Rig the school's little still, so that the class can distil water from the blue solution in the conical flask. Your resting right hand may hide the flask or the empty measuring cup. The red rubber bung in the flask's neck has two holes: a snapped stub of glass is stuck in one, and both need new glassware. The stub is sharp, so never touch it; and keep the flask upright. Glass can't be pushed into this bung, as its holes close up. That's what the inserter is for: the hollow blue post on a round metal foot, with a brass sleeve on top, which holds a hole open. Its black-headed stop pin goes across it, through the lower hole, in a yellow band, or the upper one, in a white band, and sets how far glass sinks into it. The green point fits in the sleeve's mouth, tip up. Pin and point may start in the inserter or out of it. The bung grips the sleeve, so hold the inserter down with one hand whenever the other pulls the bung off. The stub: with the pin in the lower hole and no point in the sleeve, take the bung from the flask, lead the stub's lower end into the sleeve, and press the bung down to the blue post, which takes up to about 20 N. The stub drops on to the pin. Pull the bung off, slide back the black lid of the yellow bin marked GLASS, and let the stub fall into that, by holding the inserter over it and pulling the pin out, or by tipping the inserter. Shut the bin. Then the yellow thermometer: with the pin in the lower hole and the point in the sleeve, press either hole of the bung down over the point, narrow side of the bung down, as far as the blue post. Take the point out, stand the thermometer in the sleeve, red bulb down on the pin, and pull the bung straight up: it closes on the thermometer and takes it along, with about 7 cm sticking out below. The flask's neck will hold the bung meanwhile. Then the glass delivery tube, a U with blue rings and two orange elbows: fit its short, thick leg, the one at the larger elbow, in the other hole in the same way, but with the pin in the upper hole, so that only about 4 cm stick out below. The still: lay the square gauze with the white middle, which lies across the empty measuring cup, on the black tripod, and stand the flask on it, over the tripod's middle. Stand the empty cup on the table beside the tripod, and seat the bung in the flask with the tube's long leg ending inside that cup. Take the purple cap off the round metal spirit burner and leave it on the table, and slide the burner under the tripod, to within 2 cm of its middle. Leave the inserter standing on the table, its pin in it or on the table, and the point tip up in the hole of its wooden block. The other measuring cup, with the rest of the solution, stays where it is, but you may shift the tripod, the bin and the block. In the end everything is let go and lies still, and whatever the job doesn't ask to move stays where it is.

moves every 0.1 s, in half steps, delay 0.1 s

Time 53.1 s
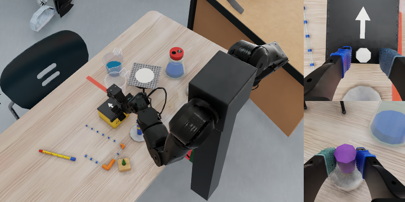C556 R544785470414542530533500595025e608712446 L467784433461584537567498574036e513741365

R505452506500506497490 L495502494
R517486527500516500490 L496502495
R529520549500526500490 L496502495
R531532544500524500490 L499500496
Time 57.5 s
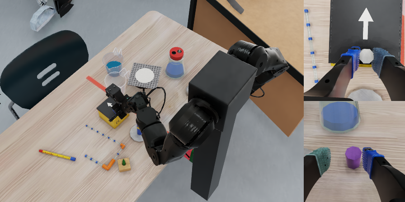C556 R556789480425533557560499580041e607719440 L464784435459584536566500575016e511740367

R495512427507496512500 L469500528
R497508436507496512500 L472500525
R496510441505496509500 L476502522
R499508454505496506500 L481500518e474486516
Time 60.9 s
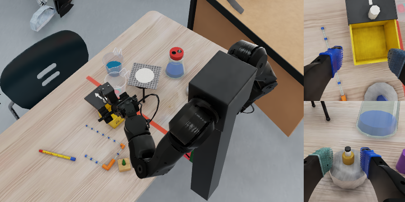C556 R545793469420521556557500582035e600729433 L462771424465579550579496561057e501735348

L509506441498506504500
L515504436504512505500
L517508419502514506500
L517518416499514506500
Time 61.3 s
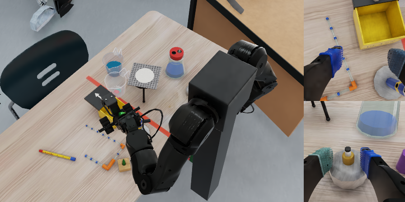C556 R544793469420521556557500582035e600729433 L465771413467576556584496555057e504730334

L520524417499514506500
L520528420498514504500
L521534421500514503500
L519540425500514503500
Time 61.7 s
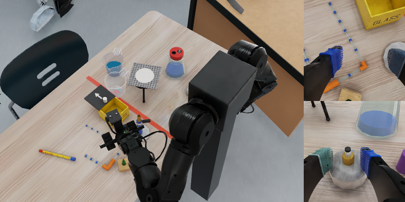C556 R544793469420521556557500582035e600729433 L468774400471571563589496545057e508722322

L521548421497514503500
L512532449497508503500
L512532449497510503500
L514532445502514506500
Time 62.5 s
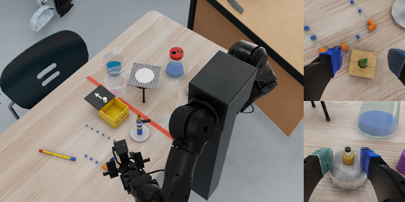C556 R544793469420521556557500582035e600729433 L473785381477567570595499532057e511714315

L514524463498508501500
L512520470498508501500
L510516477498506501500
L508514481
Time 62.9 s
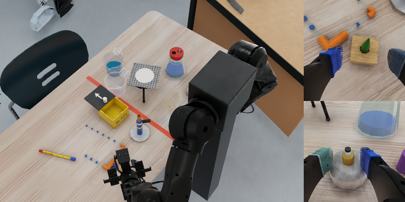C556 R544793469420521556557500582035e600729433 L475789376479567572596500528057e511714314

L507512484498504501500
L507512484498506501500
L509512485
L509512485500504500500
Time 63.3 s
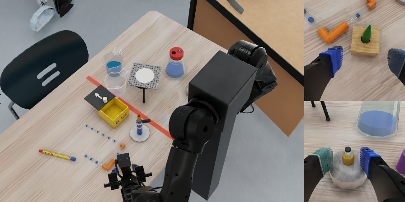C556 R544793469420521556557500582035e600729433 L476791373481567572597500526057e511714314

L508508491
L505506496
hold
hold
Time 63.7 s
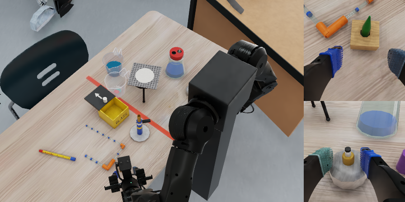C556 R544793469420521556557500582035e600729433 L476791372481567572597500525057e511714314

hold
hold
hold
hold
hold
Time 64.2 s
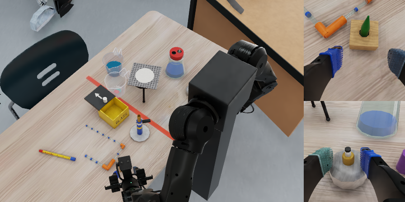C556 R544793469420521556557500582035e600729433 L477792372482567572597500525057e511715315

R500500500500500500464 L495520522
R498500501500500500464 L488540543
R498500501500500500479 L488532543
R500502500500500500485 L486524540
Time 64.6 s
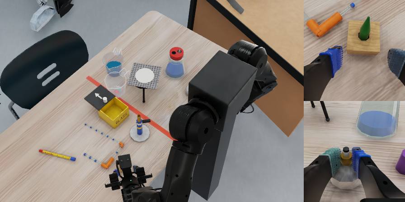C556 R544793470420521556557500582015e600729433 L476797377482567572597500524057e512720319

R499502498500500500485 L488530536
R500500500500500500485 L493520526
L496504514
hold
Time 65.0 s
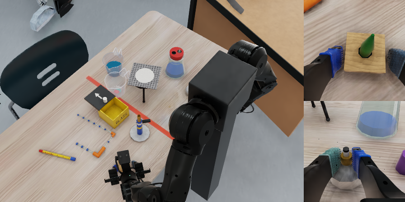C556 R544793470419521555557500582015e600729433 L475800382482566573597500524057e512725323

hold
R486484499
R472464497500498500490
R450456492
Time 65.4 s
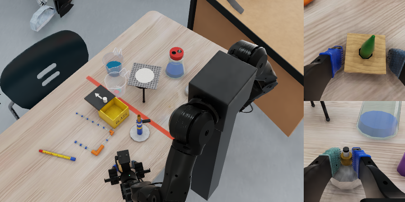C556 R541790469419522555556500583015e601728434 L475801382482567572597500524057e512725323

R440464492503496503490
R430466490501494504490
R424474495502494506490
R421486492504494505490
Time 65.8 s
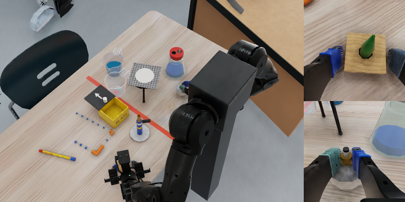C556 R529786468418523553554499584015e600728436 L475801382482567572597500524057e512725323

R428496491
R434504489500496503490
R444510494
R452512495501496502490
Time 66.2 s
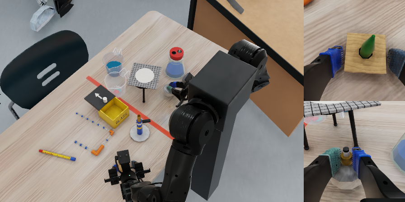C556 R516787466417523551552500585015e593732436 L475801382482567572597500524057e512725323

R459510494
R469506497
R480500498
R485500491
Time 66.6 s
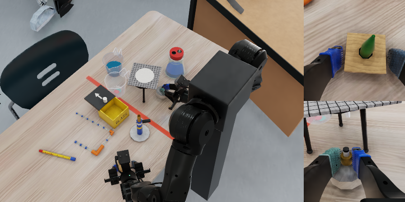C556 R511790466417523550551500586015e588735435 L475801382482567572597500524057e512725323

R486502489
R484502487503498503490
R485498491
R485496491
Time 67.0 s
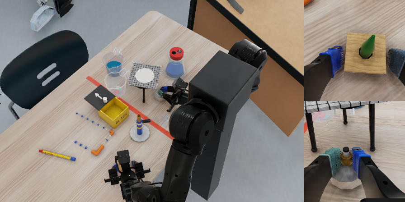C556 R509791463416523550551500586015e585736434 L475801382482567572597500524057e512725323

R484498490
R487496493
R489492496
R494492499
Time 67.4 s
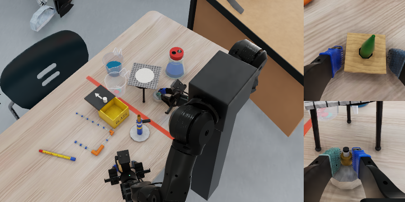C556 R508792462416523550551500586015e584736433 L475801382482567572597500524057e512725323

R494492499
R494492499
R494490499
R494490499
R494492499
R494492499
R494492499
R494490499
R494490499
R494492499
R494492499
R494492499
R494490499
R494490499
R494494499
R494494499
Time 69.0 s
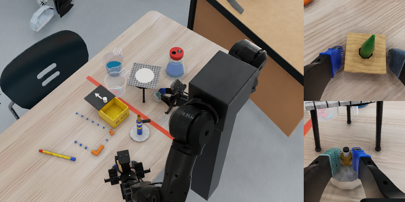C556 R508792462416523550551500586015e584736433 L475801382482567572597500524057e512725323

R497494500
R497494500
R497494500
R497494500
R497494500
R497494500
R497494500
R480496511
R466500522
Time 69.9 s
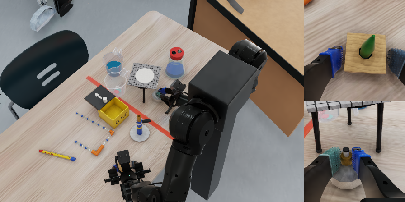C556 R506792463416522550551499586015e582737433 L475801382482567572597500524057e512725323

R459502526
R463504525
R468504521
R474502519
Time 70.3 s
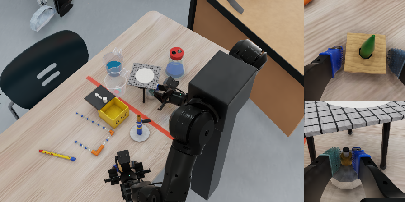C556 R498792467415521549550499587015e576737434 L475801382482567572597500524057e512725323

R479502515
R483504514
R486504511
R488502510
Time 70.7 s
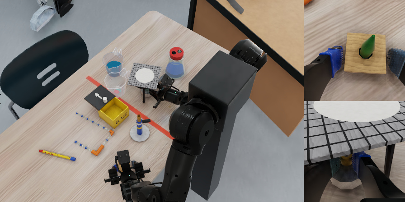C556 R494792469415521549550499587015e571737435 L475801382482567572597500524057e512725323

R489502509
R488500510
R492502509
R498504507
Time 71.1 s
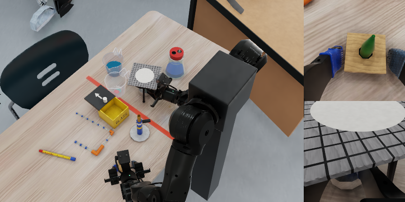C556 R492791470415521549549499587015e569737435 L475801382482567572597500524057e512725323

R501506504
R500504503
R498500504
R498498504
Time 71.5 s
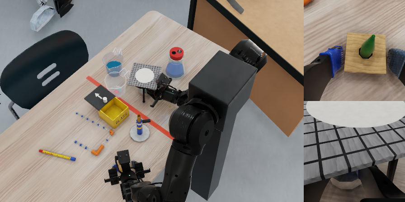C556 R492793471415522549550499587015e568737435 L475801382482567572597500524057e512725323

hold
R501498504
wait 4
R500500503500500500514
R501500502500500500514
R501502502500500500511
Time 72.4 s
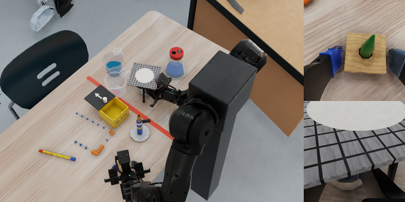C556 R492791471415521549550499587026e568737435 L475801382482567572597500524057e512725323

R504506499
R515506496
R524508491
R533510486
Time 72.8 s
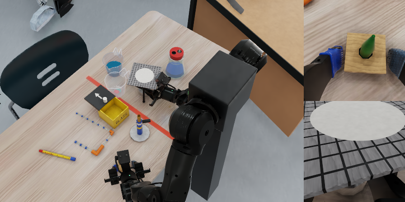C556 R492790470415519549549500587028e569737435 L475801382482567572597500524057e512725323

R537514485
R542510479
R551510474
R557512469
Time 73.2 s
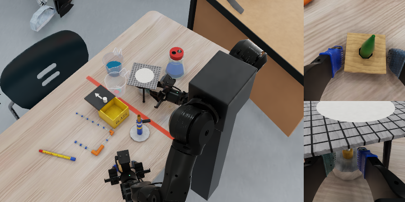C556 R499790467415519549550500587028e576737434 L475801382482567572597500524057e512725323

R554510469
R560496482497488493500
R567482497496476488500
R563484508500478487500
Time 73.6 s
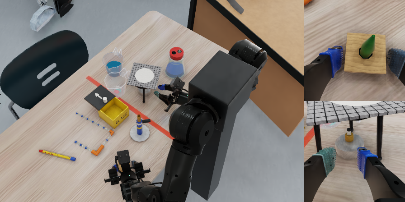C556 R510787465412521543544499590028e587733437 L475801382482567572597500524057e512725323

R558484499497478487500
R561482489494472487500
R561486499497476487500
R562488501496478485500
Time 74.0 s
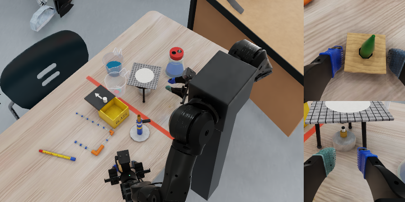C556 R520782467408527529529497596028e599723445 L475801382482567572597500524057e512725323

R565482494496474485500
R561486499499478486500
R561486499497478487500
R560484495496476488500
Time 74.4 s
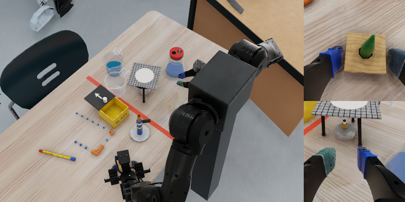C556 R530776466406532512512498599028e605712450 L475801382482567572597500524057e512725323

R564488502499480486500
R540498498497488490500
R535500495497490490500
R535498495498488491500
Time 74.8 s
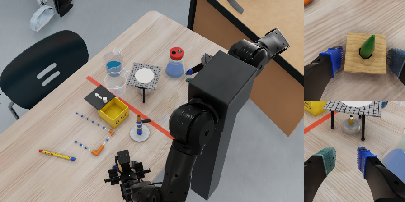C556 R537773467407536502501498600028e607704453 L475801382482567572597500524057e512725323

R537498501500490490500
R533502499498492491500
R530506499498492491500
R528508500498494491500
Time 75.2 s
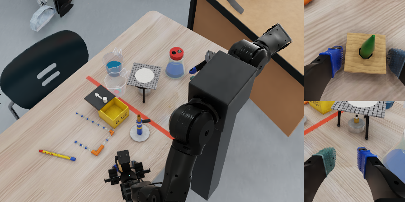C556 R541770467407538495494498600028e607700454 L475801382482567572597500524057e512725323

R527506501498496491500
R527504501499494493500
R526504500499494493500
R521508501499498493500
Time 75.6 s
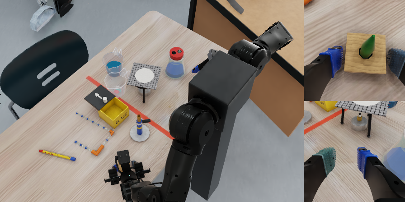C556 R544769467408539492490499600028e608698455 L475801382482567572597500524057e512725323

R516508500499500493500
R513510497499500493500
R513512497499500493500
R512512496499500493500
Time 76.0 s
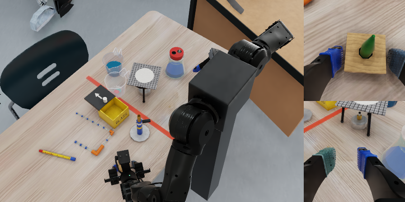C556 R544769468408539491490498599028e608698455 L475801382482567572597500524057e512725323

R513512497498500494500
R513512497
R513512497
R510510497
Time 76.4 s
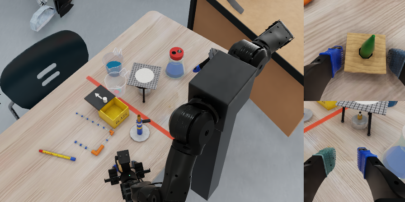C556 R544769468409539491490499599028e608698455 L475801382482567572597500524057e512725323

R510510497
R510512497
R512512498
R512510498
R512510498
R510510497
R510510497
R510512497
R512512498
R510510497
R512510498
R510512497
R510512497
R510510497
R512510498
R512512498
R510512497
R510510497 L500500500500500500460
R512510498 L500500500500500500460
R510512497 L500500500500500500460
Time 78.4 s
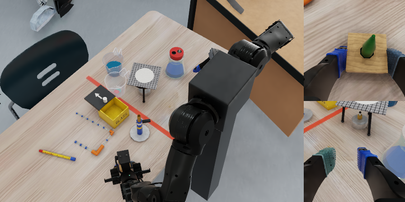C556 R544769468409540491490499599028e608698455 L475801382482567572597500524043e512725323

R510512497 L500500500500500500460
R510510497 L500500500500500500460
R512510498
R510512497
R510512497 L500478500
R510510497 L500454500
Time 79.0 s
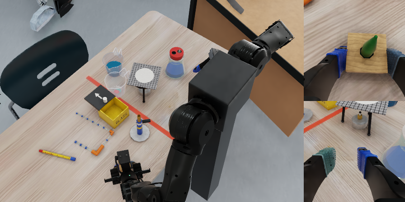C556 R544769468409540491490499599028e608698455 L475800382483567572597499524044e512724322

R512510498 L516440510501504502490
R510510497 L534440519500506503490
R510512497 L552450532500508500490
R512512498 L556460534500508500490
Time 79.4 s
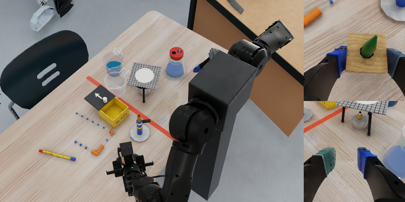C556 R544769468409540491490499599028e608698455 L480788387484566573598500522044e512718317

R512510498 L556464537500508500490
R512510498 L537476524
R510510497 L537474527500506500490
R510510497 L545470530498506501490
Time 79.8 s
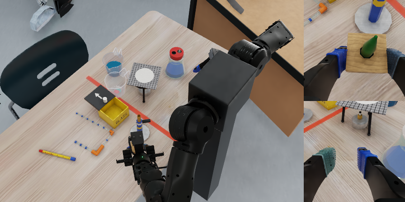C556 R544769468409540491490499599028e608698455 L488783392486568572598500519044e513716315

R510510497 L555460543503510500490
R512512498 L540476527502506499490
R512512498 L538476528502504499490
R509508498 L547474536500506500490
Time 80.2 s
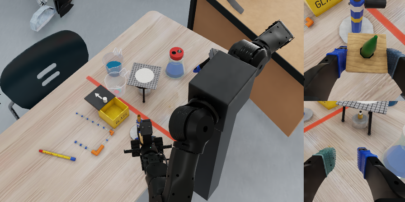C556 R545769468409540491490499599028e608698455 L496778398489568572599502514044e514716315

R509508498 L560464549503508497490
R507508497 L536474532
R507508497 L530480540504504499490
R507508497 L536488551503506500490
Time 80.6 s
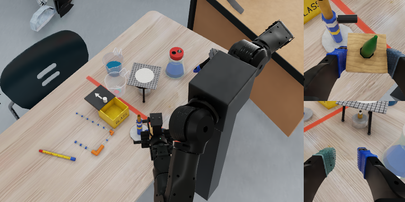C556 R545769468409540491490499599028e608698455 L505774404493569572600501509044e516720317

R509508498 L541484560507506499490
R509508498 L533492563506506501490
R507506499 L530504569504506499490
R507506499 L527508568504506499490
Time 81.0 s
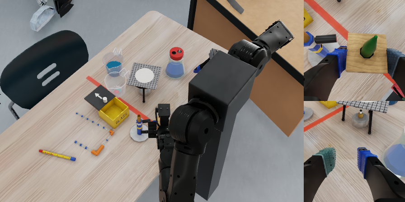C556 R545770467409540491490499599028e608698455 L512774416497568573600500504044e519728324

R506506498 L523516569504506499490
R506506498 L518524570504508499490
R504506499 L518530570503508500490
R504506499 L512516550e515526547
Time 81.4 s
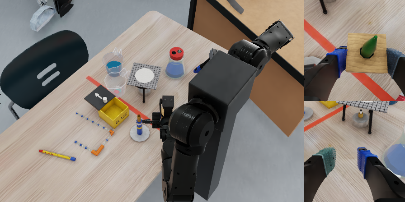C556 R545770467409540491490500599028e608698455 L516780428500568574600500499044e521736335

R504504499 L513516551503504500490e515524547
R504504499 L515524560502506499490
R506506501 L515530570503506500490
R506506501 L514514553504506499490
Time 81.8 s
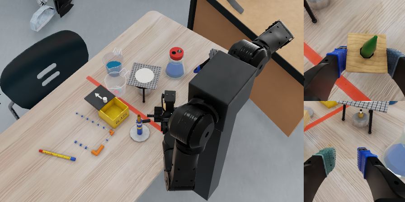C556 R545770467409540491490500599028e608698455 L518785438503568573600500496044e522741345

R504504499 L516516551502506499490
R504504499 L515524560503506500490
R504504499 L519526565503508500490
R506506501 L514516553503506500490
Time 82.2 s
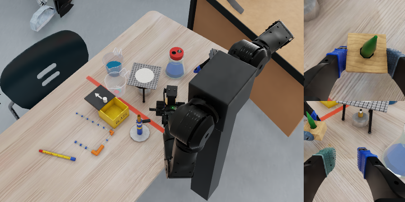C556 R545770467409541491490499599028e608698455 L521791447506568573600500492044e522743355

R506506501 L510516538
R504504499 L508520529
R504504499 L508522522500504500490
R504504499 L507516518e483498524
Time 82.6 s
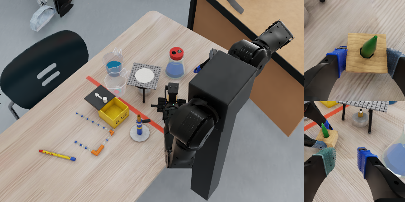C556 R545770467409541491490499599028e608698455 L522796452507568573600500490044e522743362

R504504499 L504510515e483498517
R504504499 L501512507
R504504499 L497514503
R504504499 L503512503
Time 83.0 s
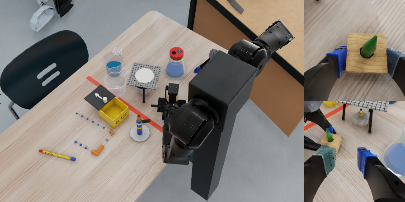C556 R545770467409541491490500599028e608698455 L523799453508568573599500489044e520743365

L504510505
L504508505
L502502506e489498509
L502498506e489498506
